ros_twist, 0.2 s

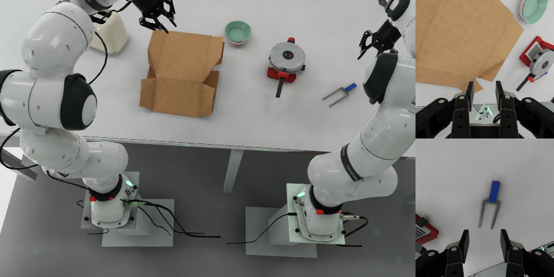R 490 -549 154, -24 26 -93, -71 -71 -2, 45. L 490 194 277, -2 -52 -86, 44 -77 46, 33. Camera -313 19 1129, 41 2 -91, 6 -100 1

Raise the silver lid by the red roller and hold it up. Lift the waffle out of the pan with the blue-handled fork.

right_twist: {linear: {x: -0.016, y: -0.041, z: -0.072}, angular: {x: 0.04, y: 0.10, z: -0.15}}
right_gripper: {position: 0.045}
left_twist: {linear: {x: -0.019, y: -0.088, z: -0.031}, angular: {x: -0.17, y: 0.02, z: 0.08}}
left_gripper: {position: 0.034}
